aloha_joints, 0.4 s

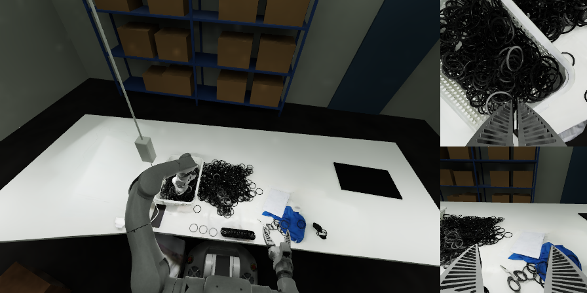R joints -143 4 8 -165 4 -24 6, 355 -262 228, 93 -1 -37, -1 -100 1, 119. L joints -47 29 142 -81 -98 65 -9, 552 337 158, 8 25 -96, -67 -70 -24, 5. Camera -51 35 1280, 68 5 -73, 10 -99 3
[-0.826, 0.499, 2.471, -1.416, -1.711, 1.138, -0.150, 0.04, -2.501, 0.072, 0.144, -2.886, 0.077, -0.415, 0.098, 0.99]

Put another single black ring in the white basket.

[-0.806, 0.451, 2.557, -1.345, -1.655, 1.054, -0.248, 0.00, -2.501, 0.072, 0.144, -2.886, 0.077, -0.415, 0.098, 0.99]
